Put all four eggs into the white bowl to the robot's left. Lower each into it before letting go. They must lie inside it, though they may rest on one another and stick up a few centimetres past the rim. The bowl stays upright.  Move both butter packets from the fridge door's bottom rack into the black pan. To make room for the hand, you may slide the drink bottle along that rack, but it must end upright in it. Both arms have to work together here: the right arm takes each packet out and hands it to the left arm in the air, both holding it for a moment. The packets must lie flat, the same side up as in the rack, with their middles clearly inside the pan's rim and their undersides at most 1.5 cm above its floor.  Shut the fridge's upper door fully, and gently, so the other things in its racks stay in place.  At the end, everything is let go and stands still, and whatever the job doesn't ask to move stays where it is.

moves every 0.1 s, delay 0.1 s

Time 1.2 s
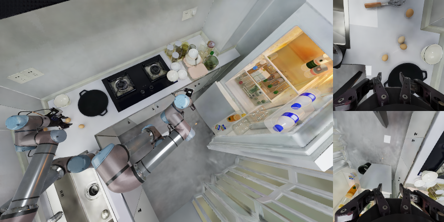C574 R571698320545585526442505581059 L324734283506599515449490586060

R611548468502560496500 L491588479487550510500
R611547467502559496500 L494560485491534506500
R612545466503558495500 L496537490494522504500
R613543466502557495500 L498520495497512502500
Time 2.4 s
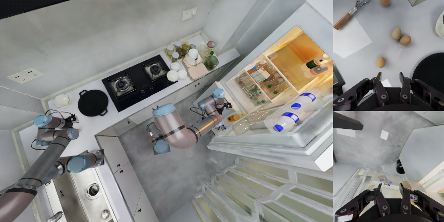C574 R645728299544581462564501577059 L321760276500600500498500600060

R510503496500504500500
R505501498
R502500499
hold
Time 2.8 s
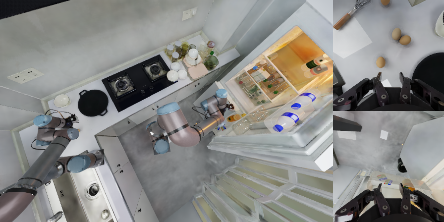C574 R649729297542581460568501573059 L321760276500600500498500600060

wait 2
R503516496500504500500 L493505491
R504532493500507499500 L485511482
R507542488500508499500 L477517472
R507547483500509499500 L471521466
R507537478500505500500 L474529469
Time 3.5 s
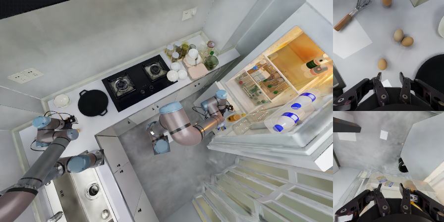C574 R650734296541581458572500570059 L319762273500600500498500600060

R507525475500501500500 L479536474
R506514468500496500500 L486539482
R506508463500491500500 L492540489
R509504454500488500500 L496530493500500500489
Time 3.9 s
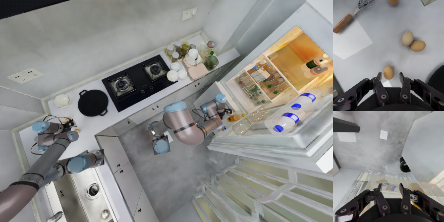C574 R652741290540581457573500568059 L313769267500600500498500600060

R510501449500485500500 L498520496500500500489
R512500445500484500500 L499512497500500500460
R513499444500483500500 L499506498500500500460
R513499448500484500500 L500503499500500500460
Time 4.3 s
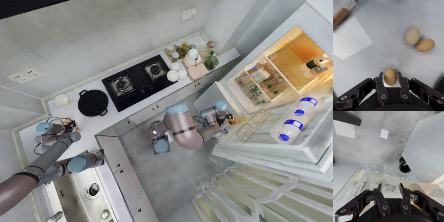C574 R655742277545581463563500577059 L313775266500600500498500600049

R513499453499485499500 L500502499500500500460
R510492465499488499500 L500484499500500500460
R508484474498491498500 L499466500500500500460
R512470481496494495495 L493449516500501500460
